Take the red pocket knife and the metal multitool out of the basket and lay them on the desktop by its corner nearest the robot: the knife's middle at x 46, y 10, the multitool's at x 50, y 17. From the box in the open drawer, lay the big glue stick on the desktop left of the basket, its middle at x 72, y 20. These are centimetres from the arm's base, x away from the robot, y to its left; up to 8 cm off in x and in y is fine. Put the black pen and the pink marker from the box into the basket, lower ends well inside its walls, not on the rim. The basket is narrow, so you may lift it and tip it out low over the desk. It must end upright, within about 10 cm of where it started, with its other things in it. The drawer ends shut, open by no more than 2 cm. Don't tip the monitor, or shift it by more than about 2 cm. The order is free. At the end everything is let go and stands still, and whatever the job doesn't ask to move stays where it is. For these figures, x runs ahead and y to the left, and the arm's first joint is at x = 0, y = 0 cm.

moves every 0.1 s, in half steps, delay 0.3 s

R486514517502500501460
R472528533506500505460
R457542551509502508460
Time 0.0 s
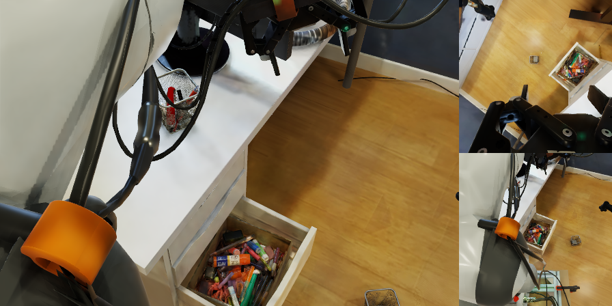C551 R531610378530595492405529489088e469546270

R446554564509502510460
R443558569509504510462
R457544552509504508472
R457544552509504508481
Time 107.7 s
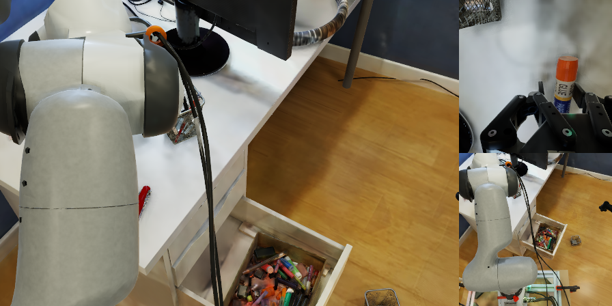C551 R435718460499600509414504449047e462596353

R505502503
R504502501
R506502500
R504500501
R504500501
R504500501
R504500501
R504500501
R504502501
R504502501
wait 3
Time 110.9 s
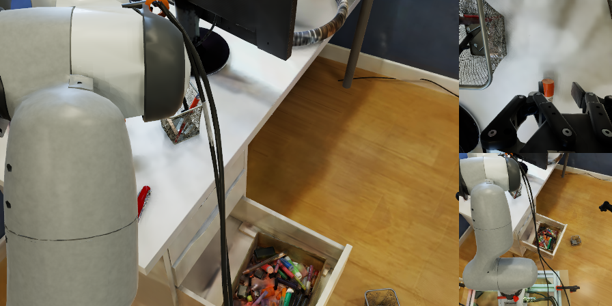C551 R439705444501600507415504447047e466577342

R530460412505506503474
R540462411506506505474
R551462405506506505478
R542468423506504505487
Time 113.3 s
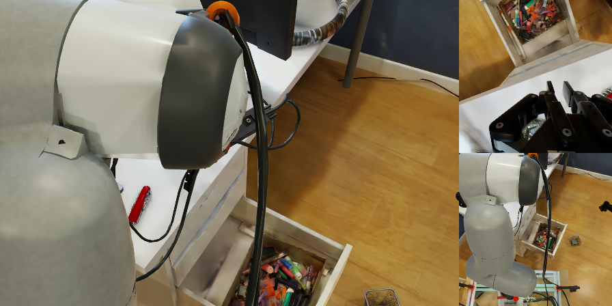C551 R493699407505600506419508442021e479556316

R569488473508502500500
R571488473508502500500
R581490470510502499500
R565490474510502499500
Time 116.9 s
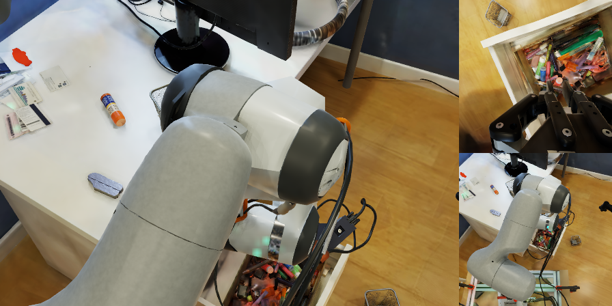C551 R541767391509599508425512435021e509604344

R516562510507504494500
R516554512507504494500
R519546513508506493500
R518540511508506493500
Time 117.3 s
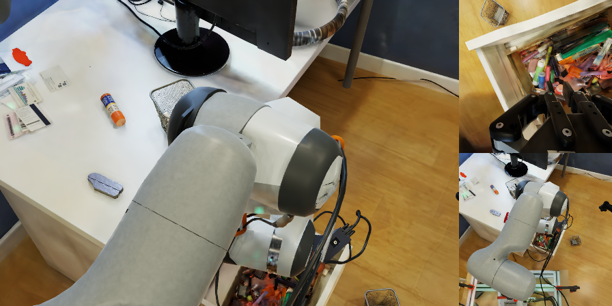C551 R541777390509599508425512435021e510614347

R517530509508506493500
R517524509507504494500
R517518507507504494500
R517514507507504494500
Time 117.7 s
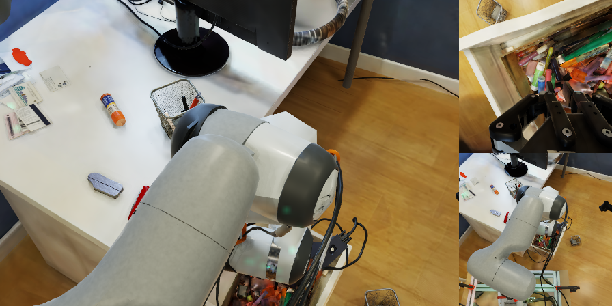C551 R541786391509599509425513435021e510623348

R516514506507506494500
R514512506507506494500
R514510506507506494500
R514504506507504494500
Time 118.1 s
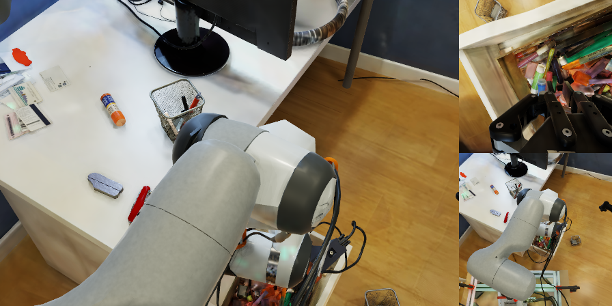C551 R541790391509599509426513435021e510627348

R514500506507504494500
R514496504505504494500
R514492504505506494500
R514492504505506494500
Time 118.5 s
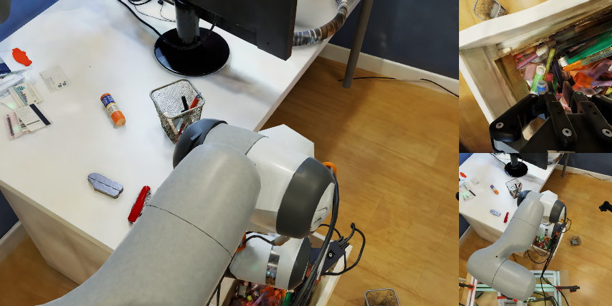C551 R541793391509599509425513435021e510630348

R513492502505506494500
R515492502505504494500
R515492500505504494500
R513492500505504494500
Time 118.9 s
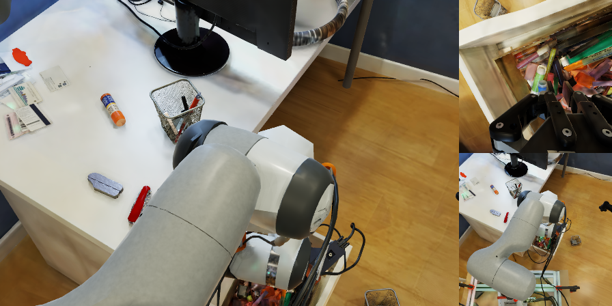C551 R541793392510599509426513435021e510630348

R513492500505504494500
R513492500505504494500
R513492500505506494500
R513492500505506494500
R509492502505504496500
R507494502505504496500
R506494500503504497500
R506494500503504497500
R506494500503504497500
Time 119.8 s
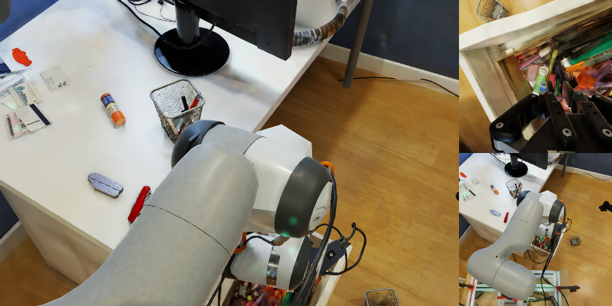C551 R542793392511599510425514435021e510630348

R506494500503504497500
R506494500503504497500
R506494500503504497500
R506494498
R501496498
R499496496
R499498496
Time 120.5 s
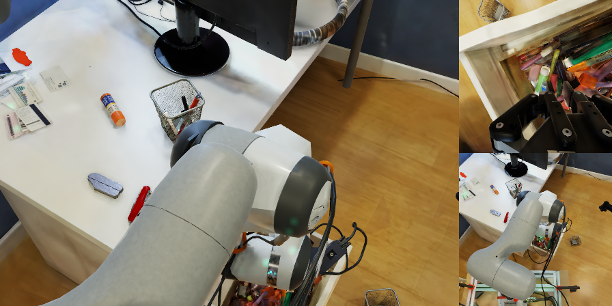C551 R543792392512599510425516436021e509630348

R499496496
R498510494
R498524494500498500500
R499524496
R502528499
R506530505
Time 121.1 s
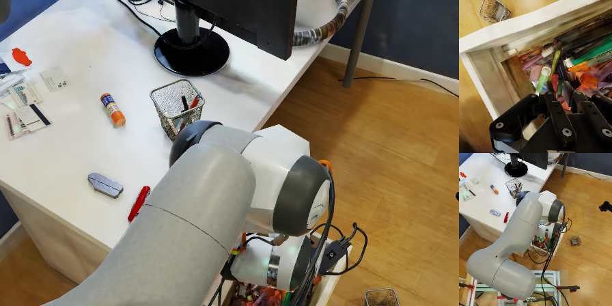C551 R543793392512599511425516436021e509631348

R506522507
R507522508
R509520508
R509522508
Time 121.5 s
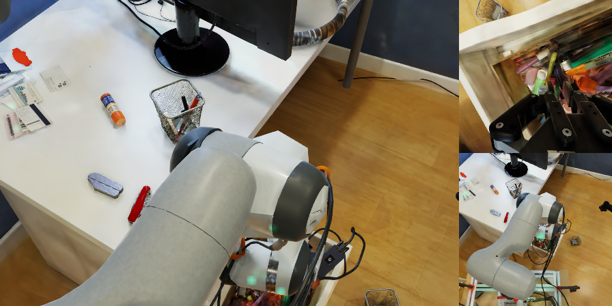C551 R542796391512599510425516436021e509633348

R508522506
R508524506
R507522504
R507516504
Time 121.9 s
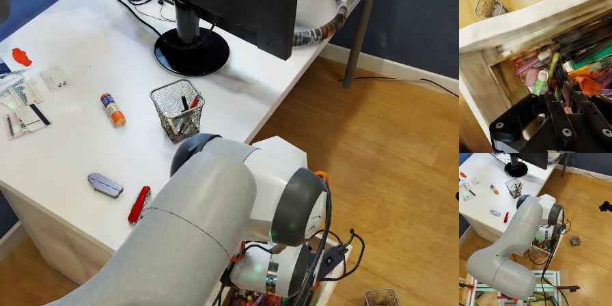C551 R542799392512599511425516436021e509637348

R507510502
R507506502
R507504502
R506502500
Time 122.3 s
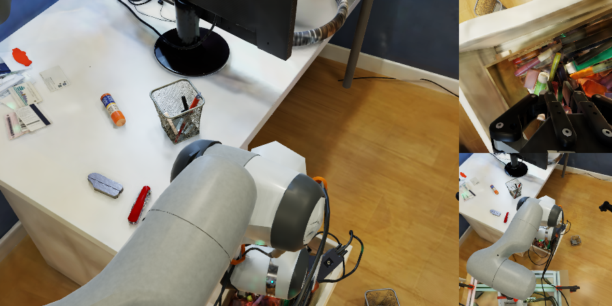C551 R543801392513599511426517435021e509639348

R506502500
R504504499
R504504499
R504504499
R504502499
R504502499
R504502499
R504502499
R504502499
R504502499
R503502497
hold
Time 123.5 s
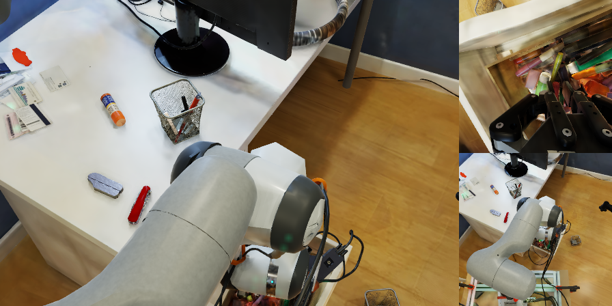C551 R543802393513598512426517435021e509640348

hold
R496500499
R494500500
R494500502
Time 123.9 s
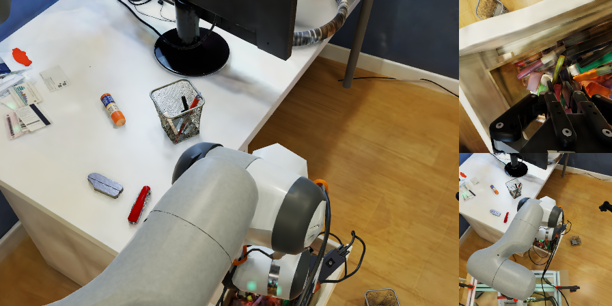C551 R544802392513598511425517436021e509640347

R494500502
R494500502
R494500502
R494500502
R496500501
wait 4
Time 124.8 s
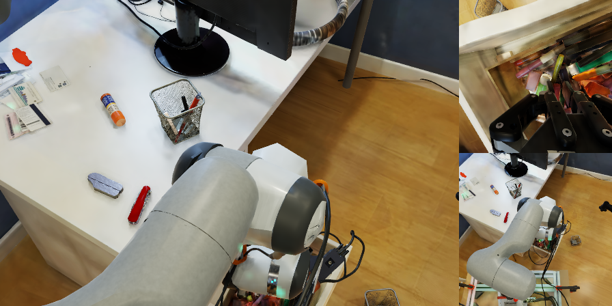C551 R544802393513599511426517435021e509640347

R500500500501500502480
R500498500501500502480
R500498500500500500483
R497500497500500500490
R497500497500500500490
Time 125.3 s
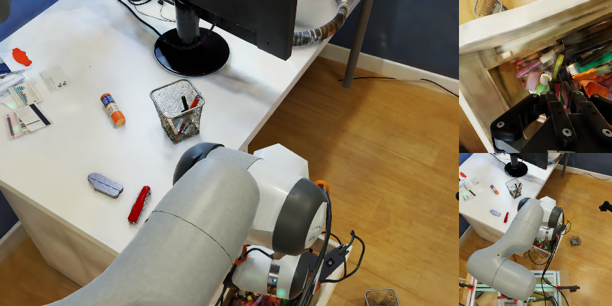C551 R544802393512599511426516435014e509640347

R497500497500500500490
R497500497
R497500497
R497500497
R497500497
R497500497
R497500497
R497500497
R497500497
R498490494
R500478492
R504452486
R509428483
R515400481
R520380482
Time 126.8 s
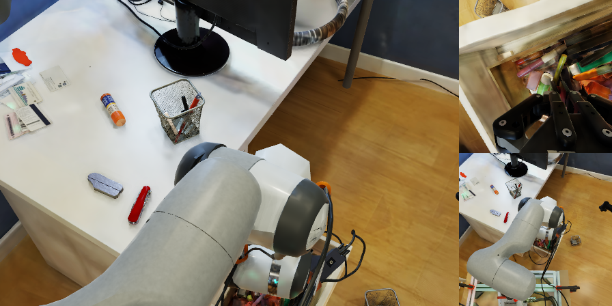C551 R544802393512599511426516435010e510639347

R516356485498504499490
R509340487496508499490
R501324489492512500490
R495314489488516502490
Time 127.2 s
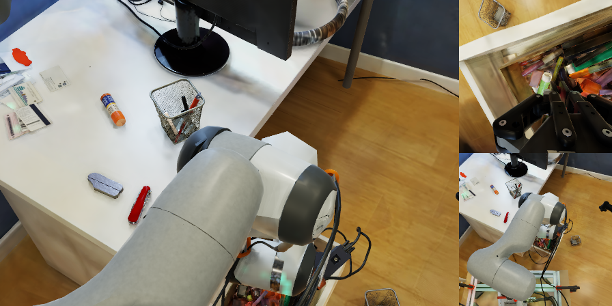C551 R545792391512599511425516436010e511630347

R492356486488514502490
R488354487488516502490
R486350488488518502490
R486336489488522502490
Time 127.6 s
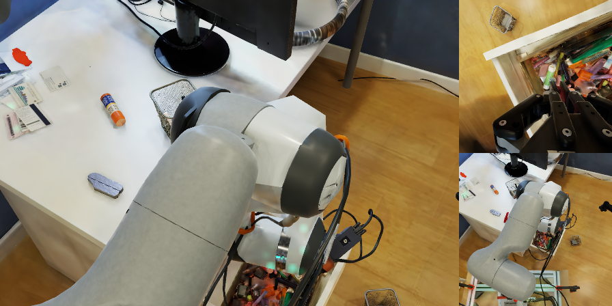C551 R547772392512599509422515439010e510611345

R488320493490524501490
R488360493492518500490
R487358491492518500490
R487354491492520500490
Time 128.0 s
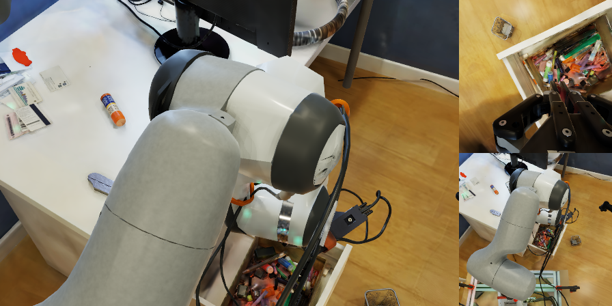C551 R547753391512599503418511444010e506594341

R488340495492522500490
R487322500492524500490
R480314504492526500490
R480360502494520500490
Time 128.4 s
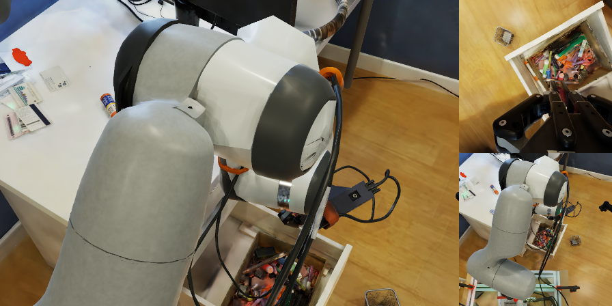C551 R546735391511599497414508450010e500579334

R475364506494520500490
R460372514492524500490
R446362529489528499490
R426364553489530499491
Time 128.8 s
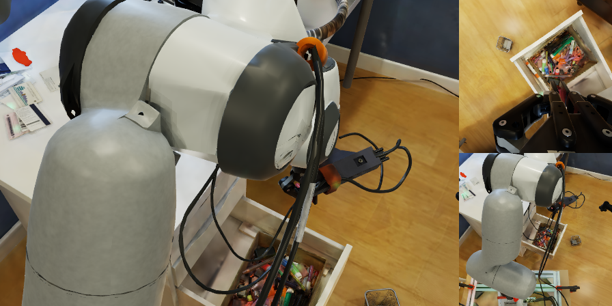C551 R545714393510599492410506456010e494567326

R411370572489532499490
R412400574489530499490
R421428572491528498491
R432450566491526498490
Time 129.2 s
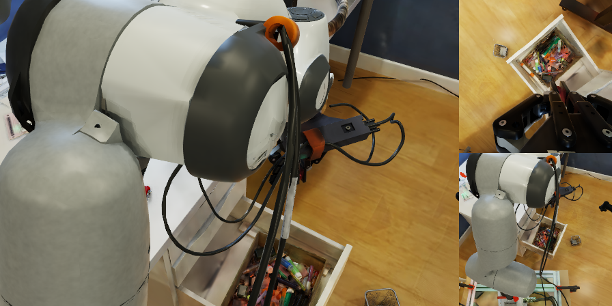C551 R535696396508598485406502467010e487561320

R457468551493522498490
R458478554493520498490
R453484560493522498490
R441482570493522498491
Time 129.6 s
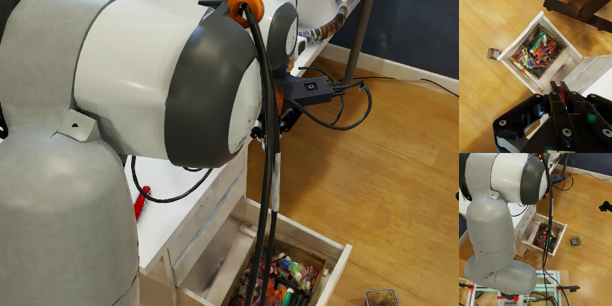C551 R522685404506598480403500476010e482559320

R454484562495518497490
R450482565495518497490
R449482565493520498490
R441480570493522498491
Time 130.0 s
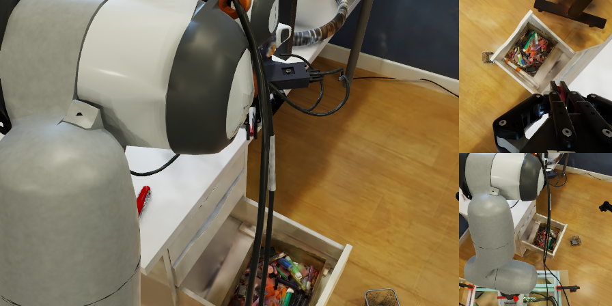C551 R512683411503597475401499483010e480562325

R454482562495518497490
R450484563494518495490
R447482566493520496491
R438480571493522496490
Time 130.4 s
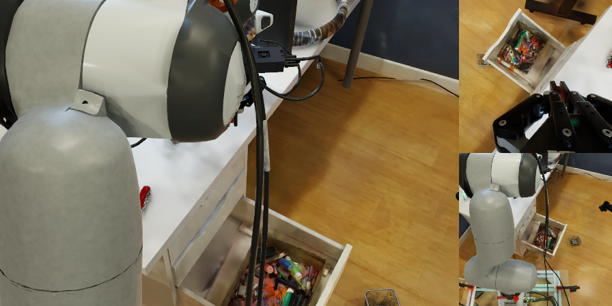C551 R504682416501596472401498489010e479565329

R452484562495520497491
R450488565495520497490
R447492566493522498490
R445492567493522496490
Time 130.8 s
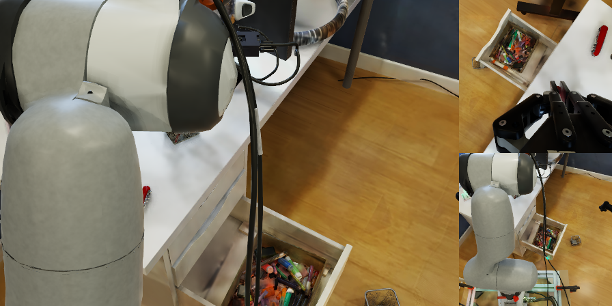C551 R495680423500595469400498495010e477570334

R460494556494516495491
R465502550496512495491
R469504545499510496491
R473506542499510496491
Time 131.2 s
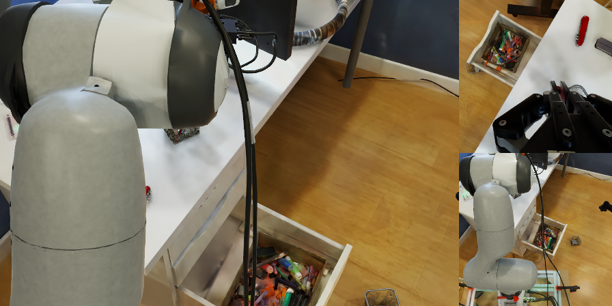C551 R484679431497594466400497502010e475576341

R474504539499508496491
R483502532501508496491
R486500529501508496491
R488500524501508496491
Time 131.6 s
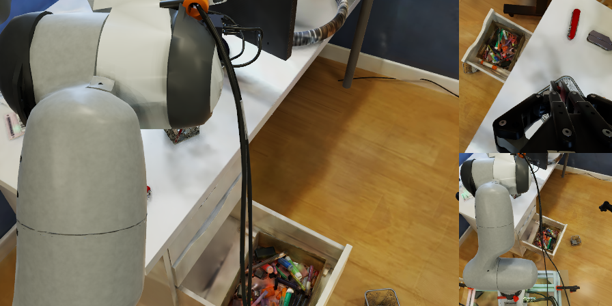C551 R479680435496594465400497504010e474581345

R488500522501508496490
R488500522499508496491
R487502520499508496491
R489500520501508496490
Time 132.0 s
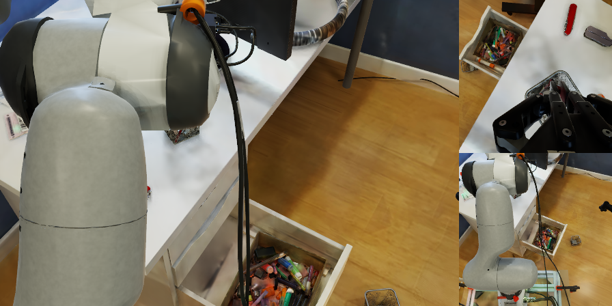C551 R476682437496594465400497504010e473584347

R493498519501508496490
R496496516501508496491
R500494515501508496491
R502492512501508496491
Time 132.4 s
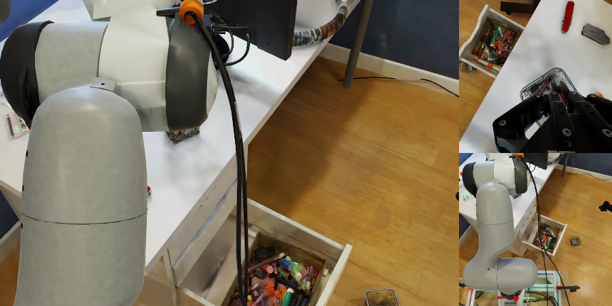C551 R474683439496593465400497504010e472586348

R502492512501508496491
R502492512501508496491
R502492512501508496491
R502492512501508496491
R502494512501508496491
R500494508499506496491
R502498506
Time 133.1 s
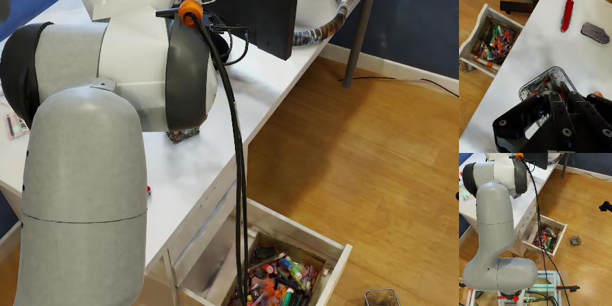C551 R474683439496594465400497504010e472587348

R501498504
R503500503
R503498503
R503498503
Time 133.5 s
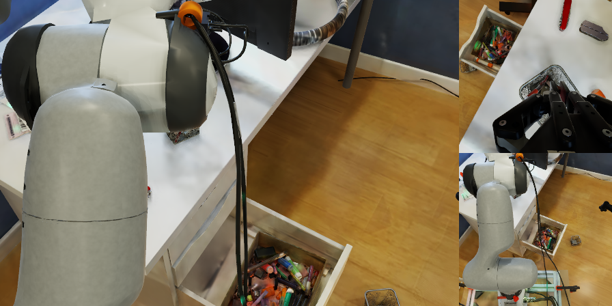C551 R474682440496594465400498506010e472588349

R503498503
R502498501
hold
hold
